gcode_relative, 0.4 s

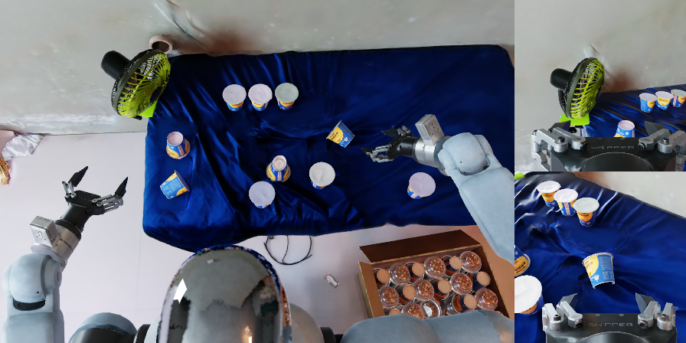R 555 -347 115, 51 43 -75, 65 -76 0, 82. L 415 328 209, 91 -26 -31, -27 -96 2, 104. Camera -3 -31 1159, 41 0 -91, 1 -100 0

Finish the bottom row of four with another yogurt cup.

T1 G91 G1 X-30.2 Y-34.6 Z0.4 A0.0 B0.0 C-2.4 S82.2
